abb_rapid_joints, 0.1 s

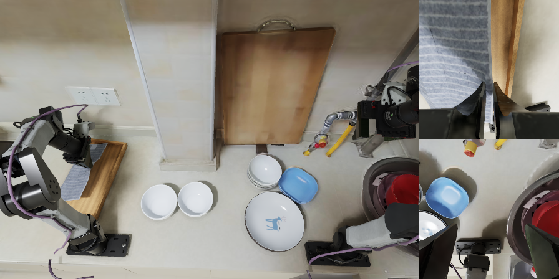R joints -11 85 110 -87 -4 -9, 276 -446 310, 46 -1 -89, -1 -100 1, 87. L joints 25 93 69 -61 17 30, 260 485 99, 21 -23 -95, -12 -97 21, 9. Camera -151 22 876, 57 2 -82, 4 -100 0
T_ROB_R: MoveAbsJ [-11.2,85.4,109.7,-86.8,-4.4,-9.5], vmax, fine, tool0;
T_ROB_R: g_MoveTo 87.0;
T_ROB_L: MoveAbsJ [25.2,92.6,68.5,-60.6,17.2,29.7], vmax, fine, tool0;
T_ROB_L: g_MoveTo 8.8;

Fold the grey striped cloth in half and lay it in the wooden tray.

T_ROB_L: MoveAbsJ [22.3,87.8,66.7,-60.2,19.5,24.4], vmax, fine, tool0;
T_ROB_L: g_MoveTo 0.0;
